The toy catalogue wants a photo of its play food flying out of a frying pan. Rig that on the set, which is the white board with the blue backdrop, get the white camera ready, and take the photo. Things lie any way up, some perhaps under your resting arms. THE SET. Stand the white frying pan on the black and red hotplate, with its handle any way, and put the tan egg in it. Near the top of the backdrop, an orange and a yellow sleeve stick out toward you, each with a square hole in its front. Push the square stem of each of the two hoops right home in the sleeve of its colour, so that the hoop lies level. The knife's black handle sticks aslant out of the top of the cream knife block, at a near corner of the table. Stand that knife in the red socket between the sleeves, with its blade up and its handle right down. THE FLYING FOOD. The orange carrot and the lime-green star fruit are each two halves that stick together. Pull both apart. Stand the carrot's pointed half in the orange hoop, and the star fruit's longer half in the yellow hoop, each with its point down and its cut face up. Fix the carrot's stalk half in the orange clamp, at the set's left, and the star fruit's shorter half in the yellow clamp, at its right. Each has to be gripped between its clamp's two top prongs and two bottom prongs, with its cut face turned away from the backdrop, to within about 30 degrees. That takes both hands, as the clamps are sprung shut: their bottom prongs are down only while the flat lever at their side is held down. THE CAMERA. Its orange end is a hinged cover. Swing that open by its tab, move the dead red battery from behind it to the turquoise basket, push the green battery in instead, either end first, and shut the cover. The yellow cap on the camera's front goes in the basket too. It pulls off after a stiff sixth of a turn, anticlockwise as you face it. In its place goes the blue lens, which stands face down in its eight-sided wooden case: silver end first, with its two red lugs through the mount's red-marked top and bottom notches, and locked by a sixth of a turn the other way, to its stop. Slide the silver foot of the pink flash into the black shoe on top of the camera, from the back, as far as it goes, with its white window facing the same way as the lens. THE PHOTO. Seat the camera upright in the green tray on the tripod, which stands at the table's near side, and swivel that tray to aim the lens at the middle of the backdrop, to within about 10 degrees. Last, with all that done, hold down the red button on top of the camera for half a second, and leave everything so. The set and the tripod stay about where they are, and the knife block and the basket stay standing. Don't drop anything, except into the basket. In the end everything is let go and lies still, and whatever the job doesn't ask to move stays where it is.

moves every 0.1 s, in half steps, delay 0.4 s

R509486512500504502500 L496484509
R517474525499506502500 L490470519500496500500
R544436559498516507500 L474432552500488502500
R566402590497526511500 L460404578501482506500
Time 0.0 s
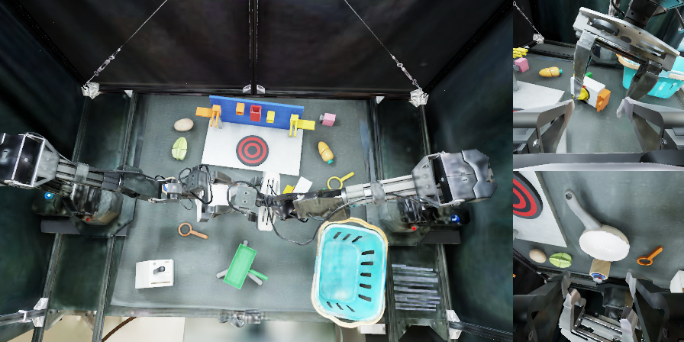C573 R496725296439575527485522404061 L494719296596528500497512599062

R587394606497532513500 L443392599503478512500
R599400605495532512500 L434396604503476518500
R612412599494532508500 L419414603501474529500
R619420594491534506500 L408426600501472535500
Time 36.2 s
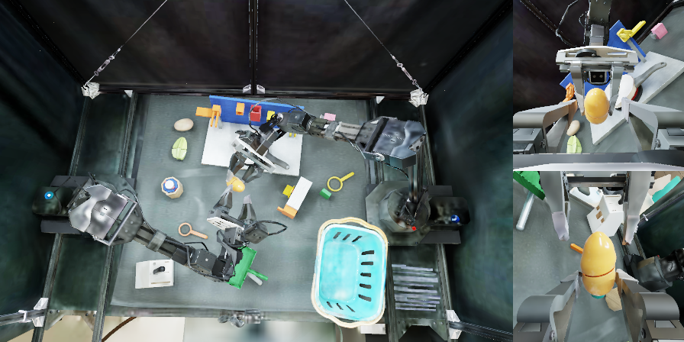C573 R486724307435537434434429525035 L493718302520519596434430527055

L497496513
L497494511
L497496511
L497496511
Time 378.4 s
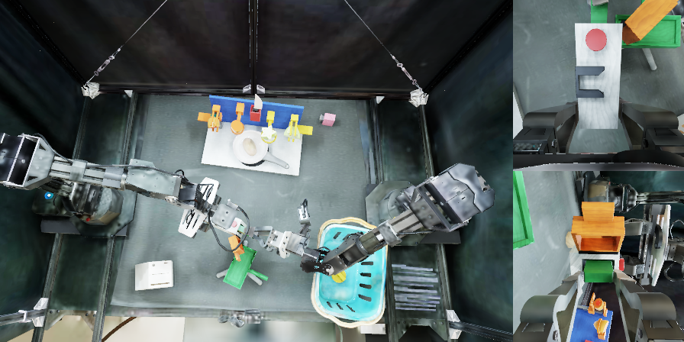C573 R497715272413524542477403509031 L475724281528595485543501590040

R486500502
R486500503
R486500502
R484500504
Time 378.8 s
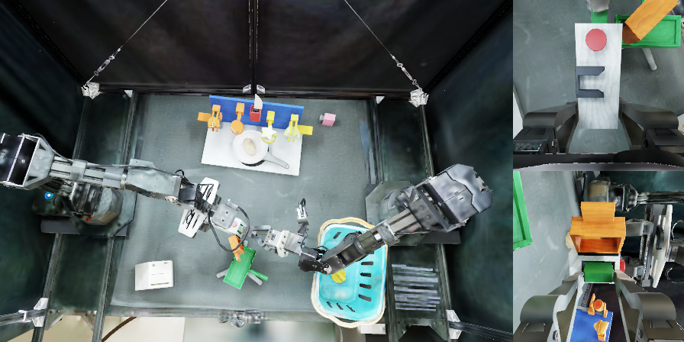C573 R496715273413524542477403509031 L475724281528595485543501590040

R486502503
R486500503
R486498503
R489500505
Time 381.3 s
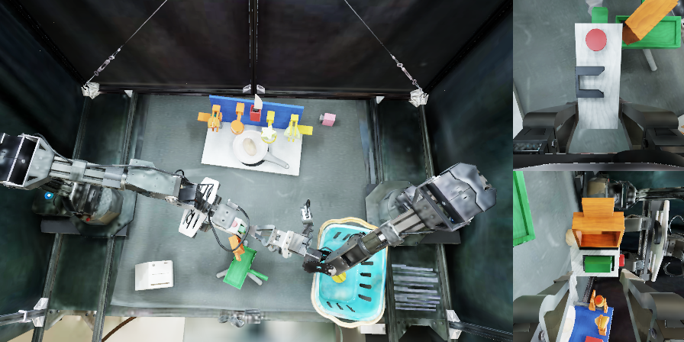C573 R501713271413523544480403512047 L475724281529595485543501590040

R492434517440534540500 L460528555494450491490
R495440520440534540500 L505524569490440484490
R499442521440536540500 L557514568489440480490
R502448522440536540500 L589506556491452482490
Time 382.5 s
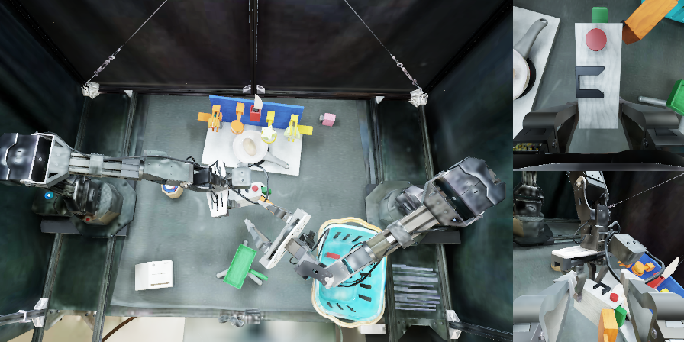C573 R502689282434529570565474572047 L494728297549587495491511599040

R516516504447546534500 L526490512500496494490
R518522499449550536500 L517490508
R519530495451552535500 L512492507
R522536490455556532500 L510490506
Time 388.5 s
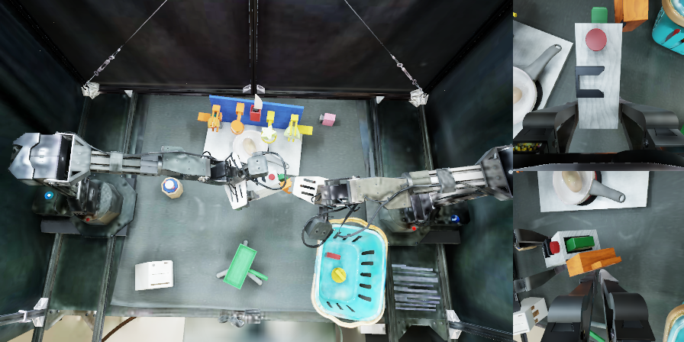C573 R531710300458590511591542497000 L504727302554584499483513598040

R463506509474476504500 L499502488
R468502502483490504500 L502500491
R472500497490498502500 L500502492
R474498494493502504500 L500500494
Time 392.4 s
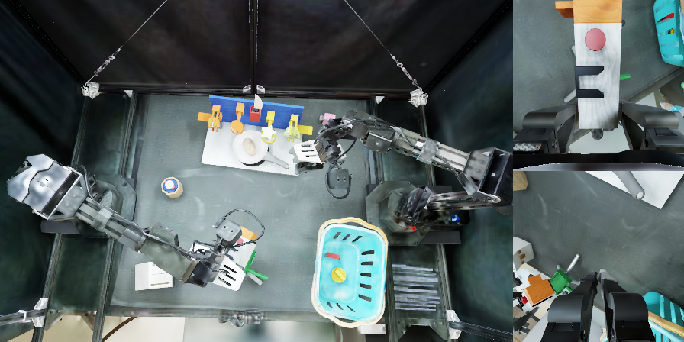C573 R532710309461588472587545520000 L489721245533594502416529546040

R491496498 L502508508505496503490
R491496498 L498508509505498503490
R491496498 L501510510505498503490
R491496498 L499510511505498503490
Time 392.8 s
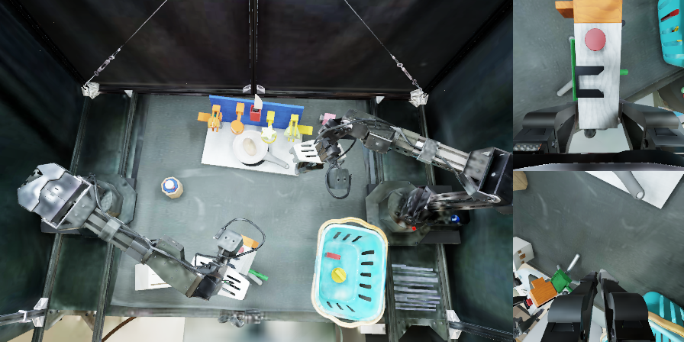C573 R532710309461588472587545520000 L490723242532595504414528542040

R493498498 L498508509505498503490
R493498498 L498508509505498503490
R492498500 L498508509505498503490
R493500498 L498508509
R493498498 L499508511505498503490
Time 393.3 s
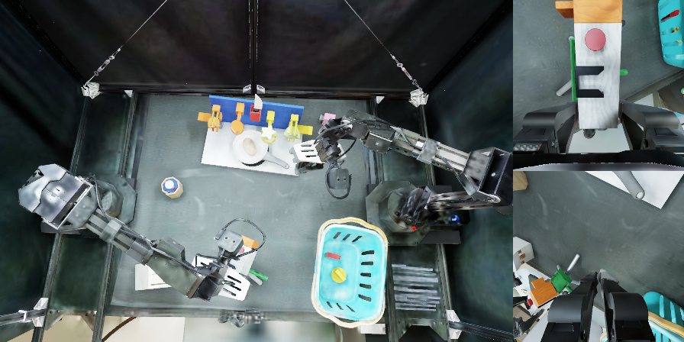C573 R532710309460587472587546519000 L490723242532595504414528542040

R493498498 L500504506
R493498498 L501506506
R494498500 L500506506
R493498498 L500506506
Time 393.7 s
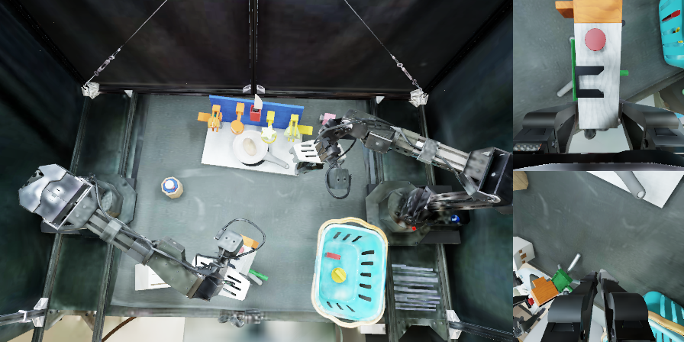C573 R532710309460587472587546519000 L490723243532595504413527542040

R493498498 L500506506
R493500498 L500504506
R493498498 L500504506
R493498498 L500504506
R494498500 L500506506
R493500498 L500504506
R491498498 L499504504
R493500498 L499504504
R494498500 L499504504
R493500498 L499504504
R493498498 L499504504
R493498498 L497514503
R493500498 L492532502506496500490
R493500498 L488542503508496500490
R493500498 L486536502507500502490
R493498498 L488524503
R493500498 L493516506
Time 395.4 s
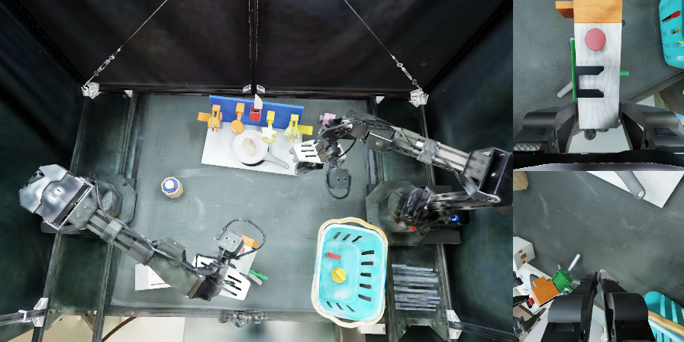C573 R532710309460587472587546519000 L490724243532594506413527541040

R496498499 L496512509
L496512509
L494510508
L496512509
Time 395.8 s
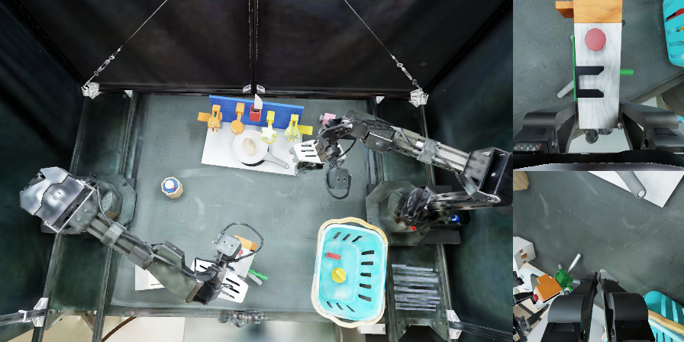C573 R532710309460587471587546518000 L489727242533594507413527542040

L494512508
L494510508
L496510509
L496512509
L494512508
L494510508
L496510509
L494512510
L494512510
L494510508
L494510508
L494512508
L494510508
L494512508
L494512508
L494510508
L496510509
L498508507
L498508507
L495508505
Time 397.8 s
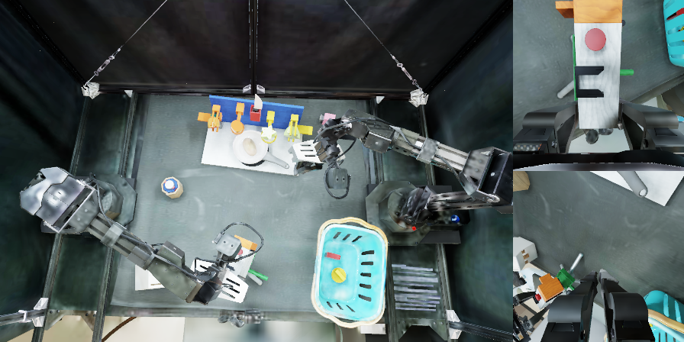C573 R532710308459587471587546517000 L489727242532594507413527542040

L497506505
L497506505
L499504504
L499504504
L497506505
L497506505
L499504504
L499504504
L500506506
L498508507
L498506507
L498508507
L498506507
L500504506
L500504506
L500502506
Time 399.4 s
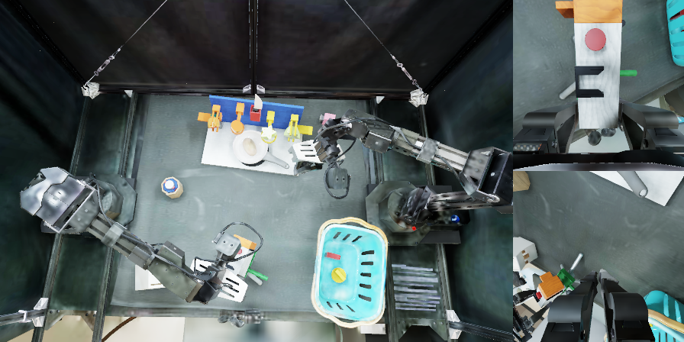C573 R532710309459587471587546517000 L488728242532595508413526543040

L500502506
L500502506
L500502508
L500502506
L500502506
L501500506
L501500506
L501500506
L501500506
L501500506
L501500506
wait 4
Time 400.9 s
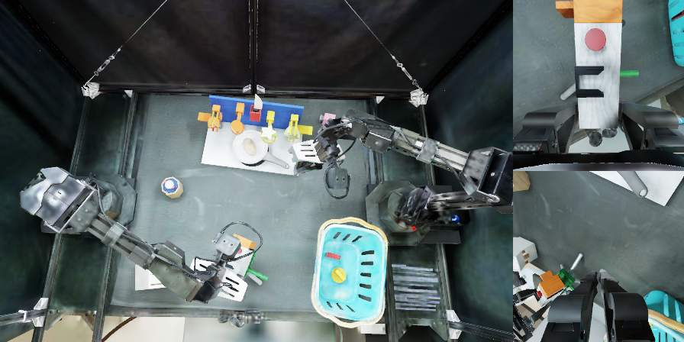C573 R532710309459587471587546517000 L488729243531595508413525543040

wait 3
L498504499
L498506499
L498508499
L495508495
L495508495
L495508495
L494506493
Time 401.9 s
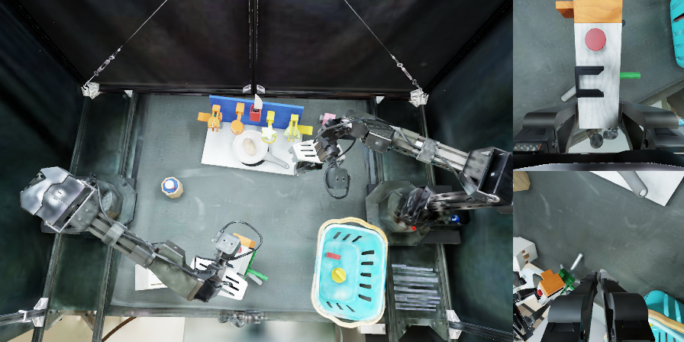C573 R532710309459587471587546517000 L488730243531595509413525542040

L494508491
L494508491
L491508490
L491508490
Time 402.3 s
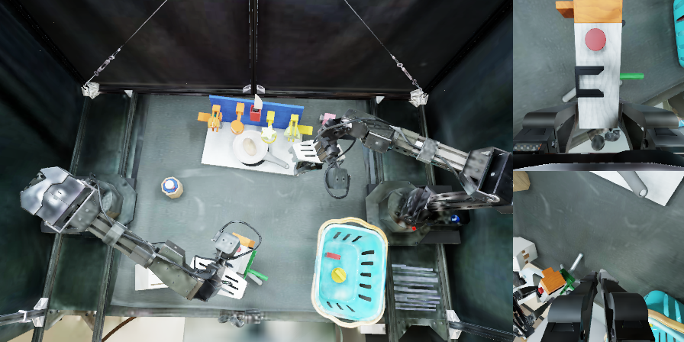C573 R532710309459587471587546517000 L488731244531595509413525542040

L490508492
L487510491
L487510491
L487510489
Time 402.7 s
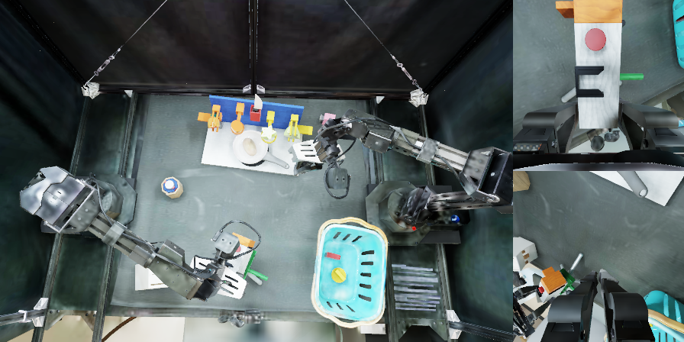C573 R532710309459587471587546517000 L488731244532594509413526541040

L489510488
L487512489
L487512489
L487512489
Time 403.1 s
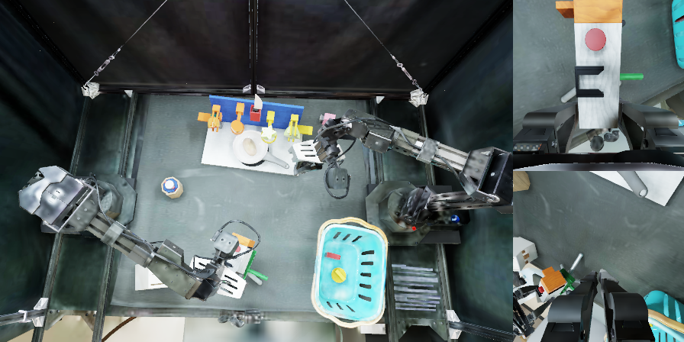C573 R532710309459587471587546517000 L488731244533594508413527541040

L487514491
L487512489
L487514489
L487512489
L489514488500502508490
L489514488501504512490
L491518490503502518490
L493518487501502520490
L495518489502502524490
L493520489501504527490
L493520489502502524490
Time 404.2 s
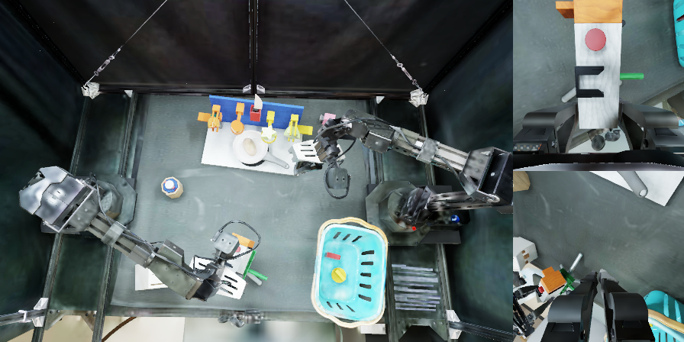C573 R532710309459587471587546517000 L488732244530595509412524542040

L495520489505500521490
L493518489507500521490
L496518493508502523490
L494516493505502519490
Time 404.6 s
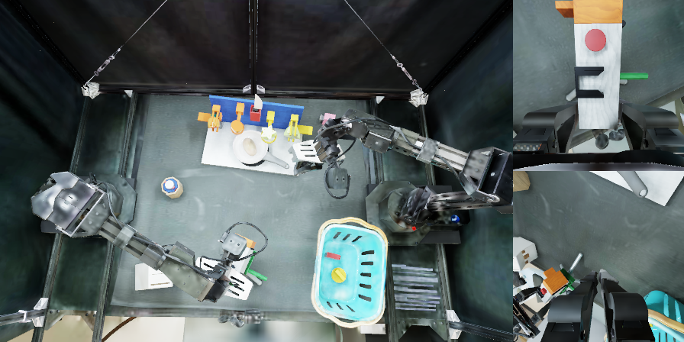C573 R532710309459587471587546517000 L488732243519598510411513544040

L494516491502502516490
L494514491501500512490
L494514491504500507490
L494514493505502505490
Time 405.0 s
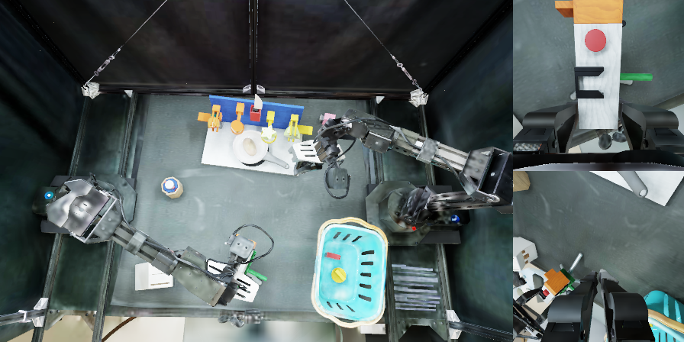C573 R532710309459587471587546517000 L489732243510599514410503544040

L491512490504502501490
L489512490
L487512491
L488512493
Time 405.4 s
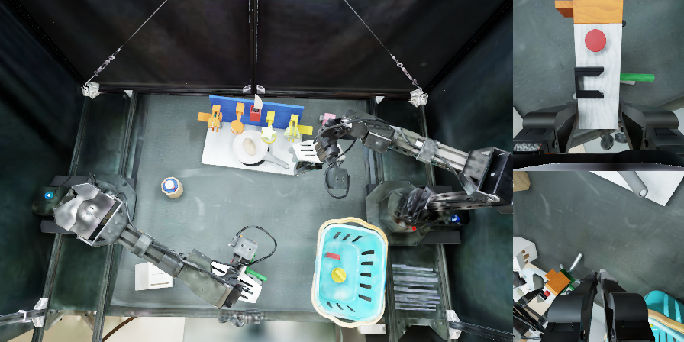C573 R532710309459587471587546517000 L489733243507599515410500544040

L487510491
L487508491
L485508491
L500500500500500500490
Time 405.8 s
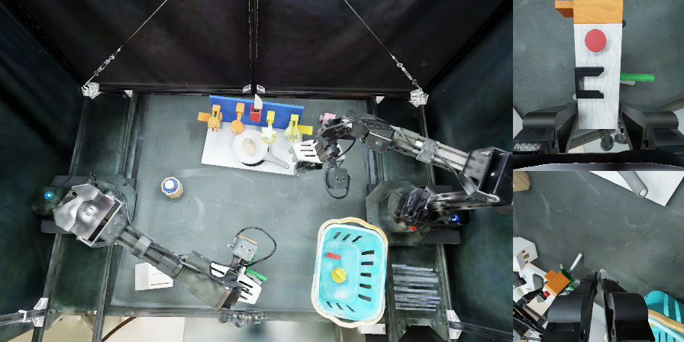C573 R532710309459587471587546517000 L489732243508598516410500544040

hold
hold
hold
L496502499
hold
hold
hold
L498502499
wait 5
L498502499
L498502499
hold
hold
L497500497
L496500493
L493500489
L493500487
L493502487
L494498485
L496498484
L496494484
L497496486
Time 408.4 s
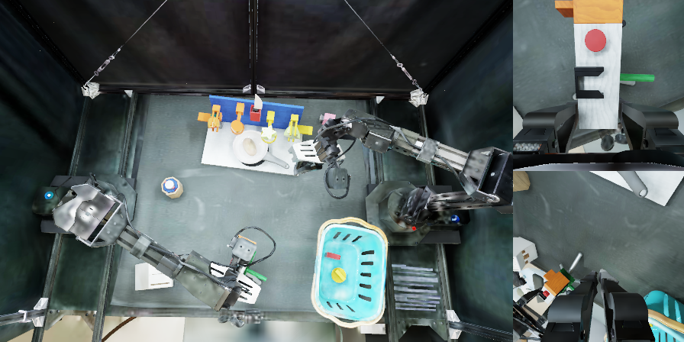C573 R532710309459587471587546517000 L488732243508598517410500544040

L498492486
L500492484
L499492482
L502492483
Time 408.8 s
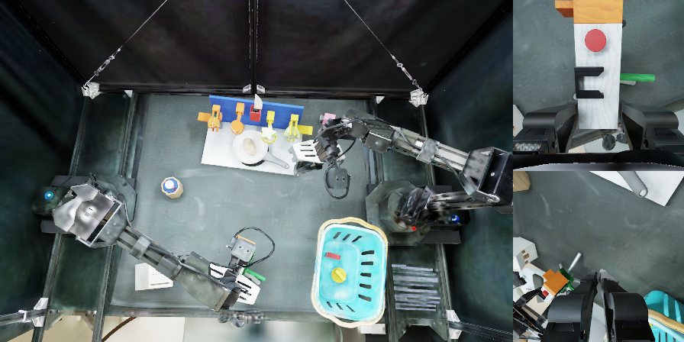C573 R532710309459587471587546517000 L487732243507598517410499543040

L502492485
L504492483
L501494481
L501494479
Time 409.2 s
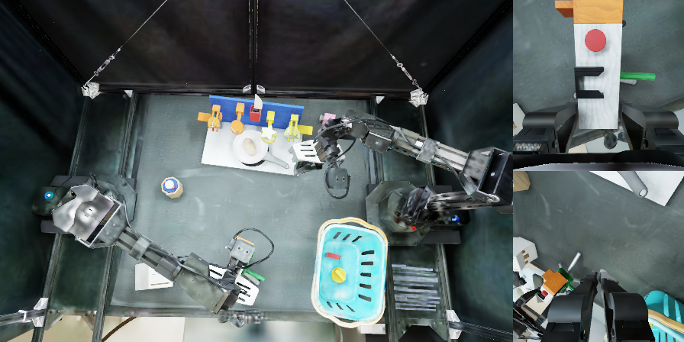C573 R532710309459587471587546517000 L487732242506598518410498544040

L502492483
L504494484
L503492481
L503492481
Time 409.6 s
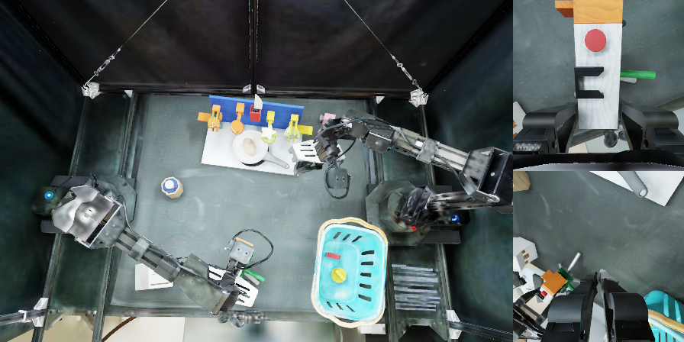C573 R532710309459587471587546517000 L486732241506598518410498544040

L503492481
L503492481
L501492481
L499494482
L500498485496500499490
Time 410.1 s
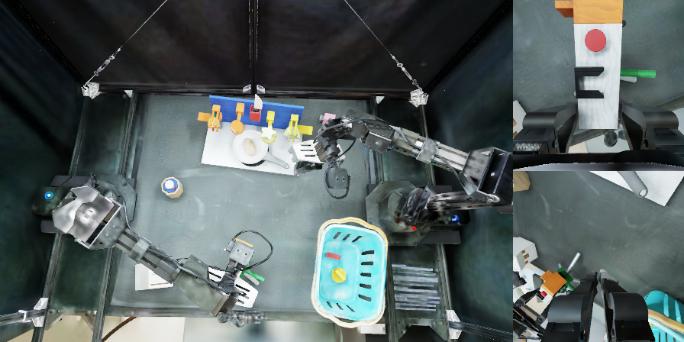C573 R532710309459587471587546517000 L486732241506598518410498543040

L503500489492500500490
L503502489490502501490
L505504495490500501490
L506506499490500502490
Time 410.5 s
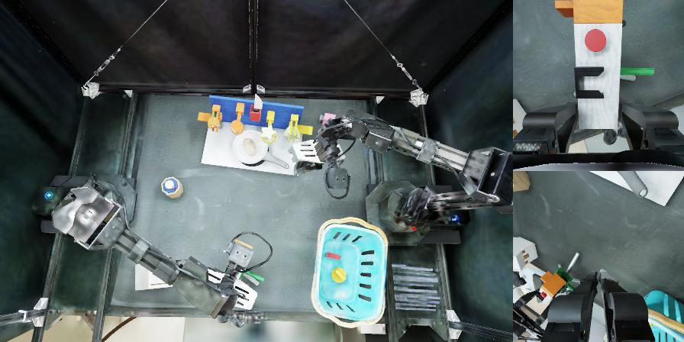C573 R532710309459587471587546517000 L486732240506598518410498543040

L504506499490500502490
L502508500490500502490
L502510500492500502490
L502512500491500504490
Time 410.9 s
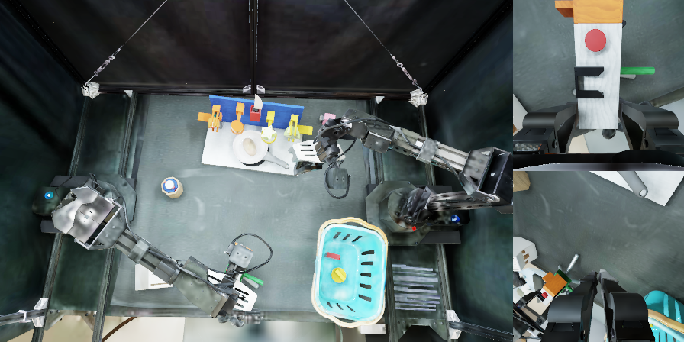C573 R532710309459587471587546517000 L485733238505599512410499544040

L501516498491502504490
L501516498493502504490
L499516496
L499516496
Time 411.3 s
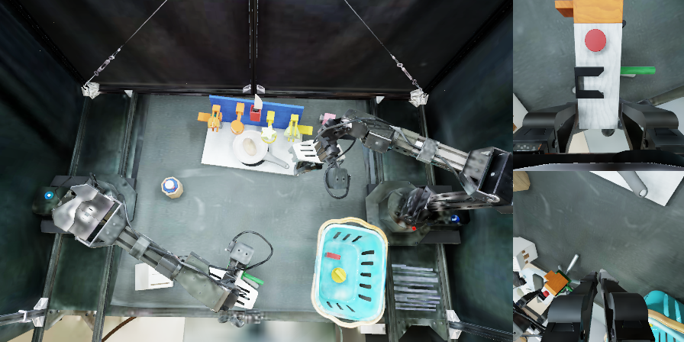C573 R532710309459587471587546517000 L486733238504600508410500543040

L499516496
L499516496
L499514496
L500500500500500500490
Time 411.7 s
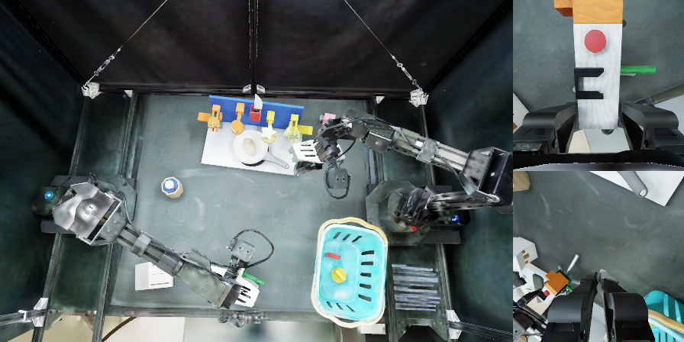C573 R532710309459587471587546517000 L486733238503600506410500544040

L500500500
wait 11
L502502501
L505502505
L508502508
L511502512
L514502515
L515502517
L518502520
L520502524
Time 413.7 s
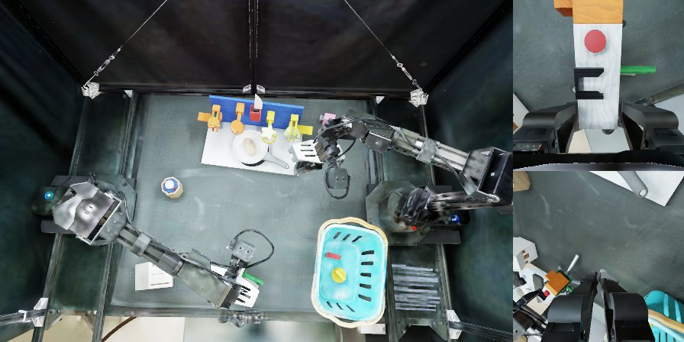C573 R532710309459587471587546517000 L486733238503600506410500544040

L523502525
L523502527
L524502529501494498490
L524500529501494498490
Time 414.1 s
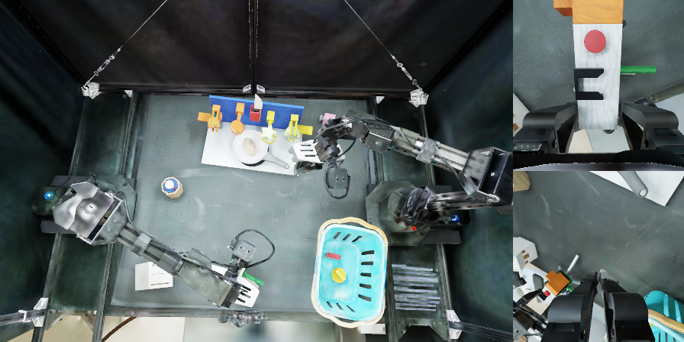C573 R532710309459587471587546517000 L486733239502600505411500546040

L523502527501494498490
L521502526502494500490
L519502524502494500490
L519500524
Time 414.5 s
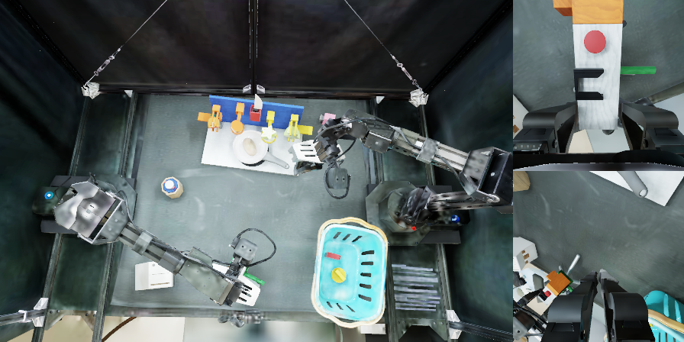C573 R532710309459587471587546517000 L487733239502600505411500546040

L519502524501494498490
L516502523
L516502523
L516502523
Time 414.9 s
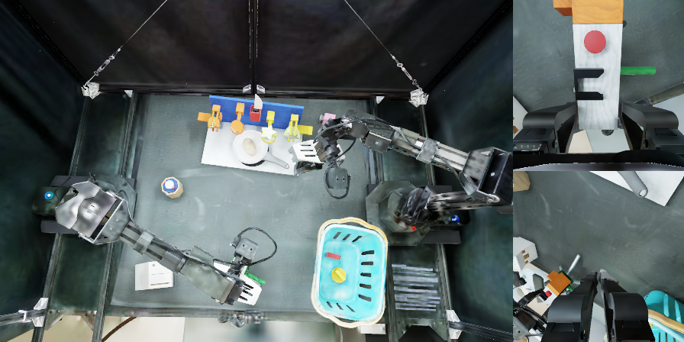C573 R532710309459587471587546517000 L487733239502600505411500546040

L516502523
L517502525
L516502523
L516502523
L516502523
L517502525
L516502523
L516502523
L516502523
L516502523
L516502523502496500521
L516502523502496500521
L516496523502494500518
L512484514
L508462508
L507446504
L507432504
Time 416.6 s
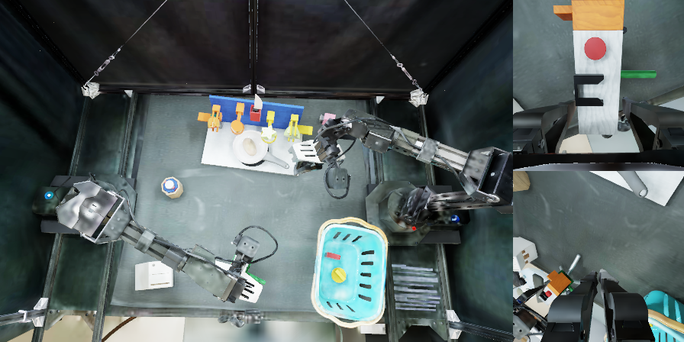C573 R532710309459587471587546517000 L488733241502600505411500545059

L507426502
L467436515501510498500
L426444527502522500500
L394462554501528504500
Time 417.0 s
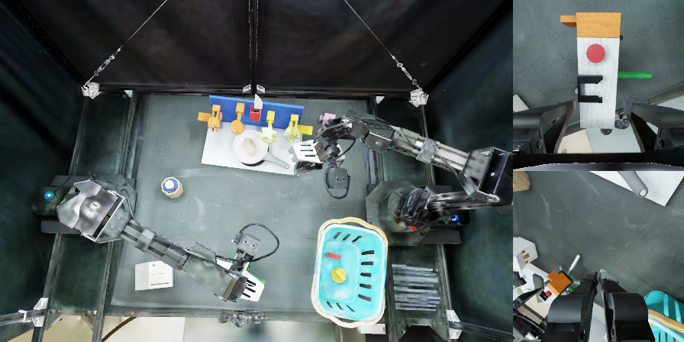C573 R532710309459587471587546517000 L489727241501600505410499544059

L380480572501530506500
L384500594500526506500
L391514608500522506500
L404528619498514507500
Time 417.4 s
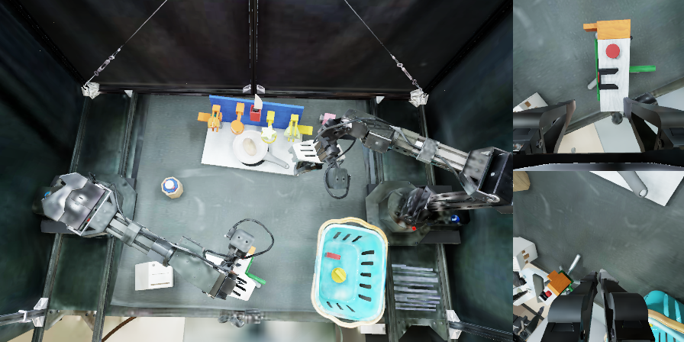C573 R532710309459587471587546517000 L478718246500600506416497554059

L412538624498508507500
L421546627497502505500
L427550628497498503500
L438552623496492501500
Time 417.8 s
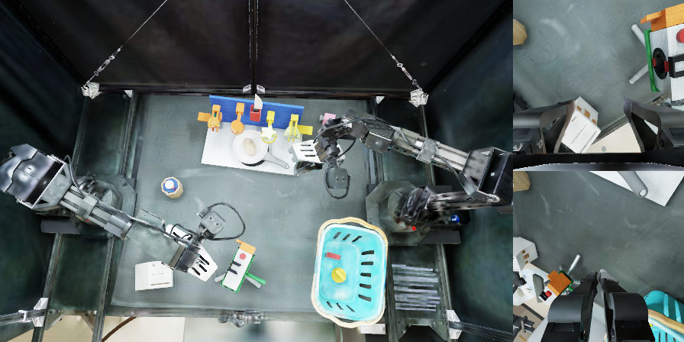C573 R532710309459587471587546517000 L458719262497600505427495568059

L449550616496486501500
L457546606496482501500
L465540598496482499500
L472532584498482499500
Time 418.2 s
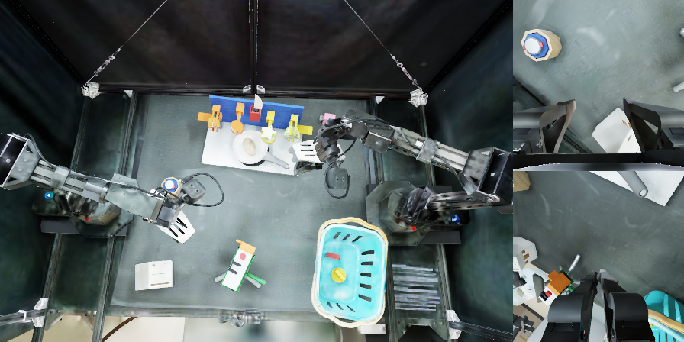C573 R532710309459587471587546517000 L445726284497600502429496570059

L478528574498480500500
L484522560500482500500
L492518551500484500500
L494512534499488502500
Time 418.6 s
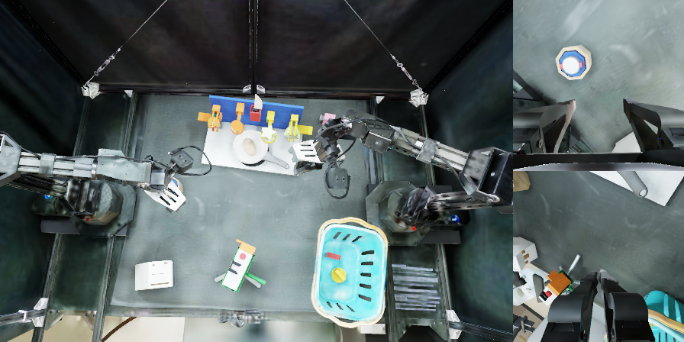C573 R532710309459587471587546517000 L438732301499600499423500563059

L496510524499492502500
L495510514
L496510507
L497510505
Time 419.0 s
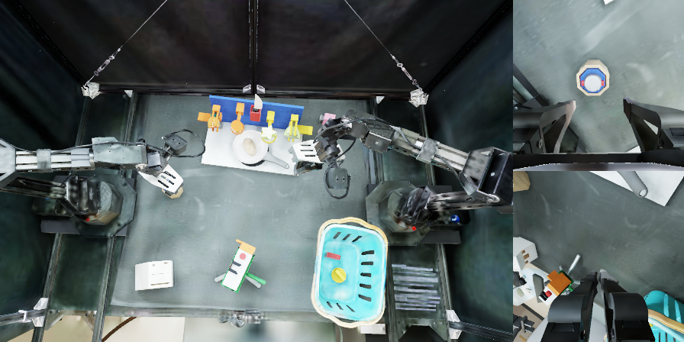C573 R532710309459587471587546517000 L437734310502600498418502557059

L497510505
L497510505
L497510505
L495510505
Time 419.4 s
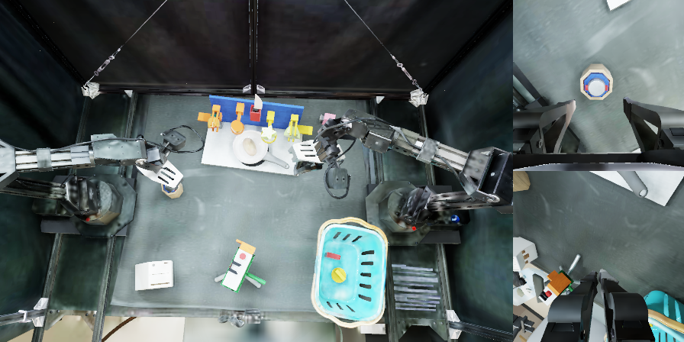C573 R532710309459587471587546517000 L437734311502600498417503556059

L497510505
L497510503
L497508503
L497510503
L495510503
L495510505499496504500
L495510505
L495510503
L497508505
L495510503
L497508505
L497508505
L497508505
L497508503
L497508505
L497508505
L497508505
L497508505
L495514503500498506500
L495518503500498506500
L495526503
L495534503
L497536503
L497538503
L497536503
L497538503
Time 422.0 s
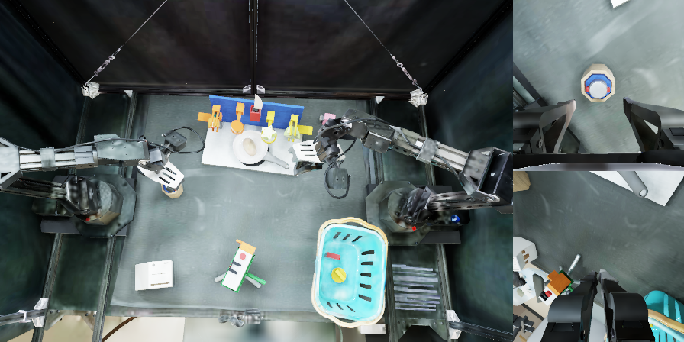C573 R532710309459587471587546517000 L436737311500600498417501555059

L497534503
L497530503
L497520503
L497516503
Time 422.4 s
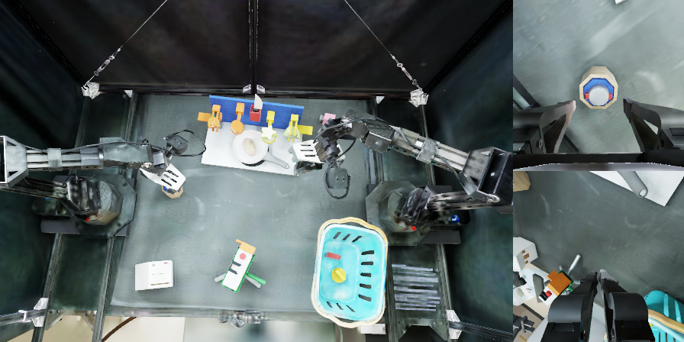C573 R532710309459587471587546517000 L436743311500600498417501555059

L495510503
L494508501
L494506501
L496506501
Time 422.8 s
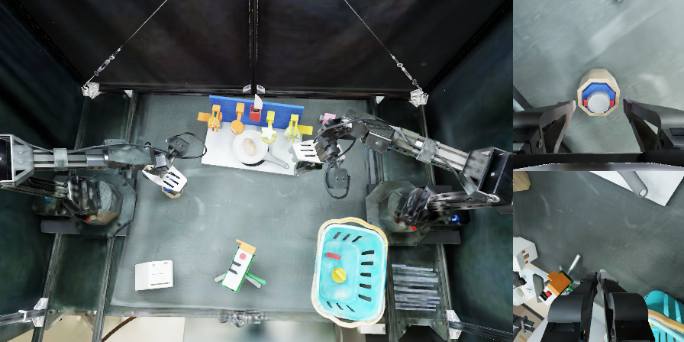C573 R532710309459587471587546517000 L436747311500600498417501555059

L497504503
L496504501
L497504503
L497504503
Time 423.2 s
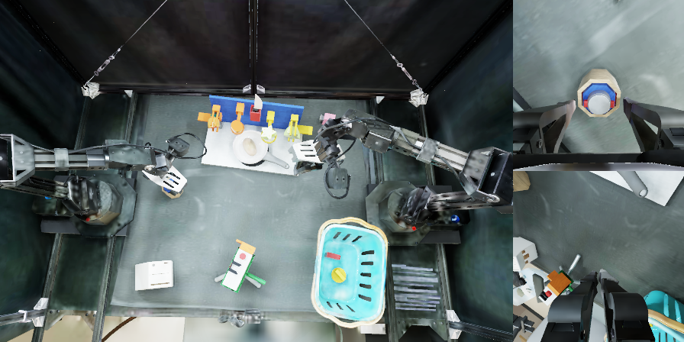C573 R532710309459587471587546517000 L436747311500600498416501555059

L497504503
L497504503
L496504501
L497504503
L497504503
L496504501
L496504501
L497504503
L496504501
L496504501
L497504503
L497504503
L496504501
L497504503
L496504501
L496504501
L496504501
R500500500502500500540 L496504501500500502460
R498500500500500500540 L496504501501500504460
R498500500500500500540 L498498500500500502460
R498498499500500502531 L498492500500500502464
R498500500500500502518 L498478500500500502464
R500500500500500500507 L502462501500500500464
L507452502
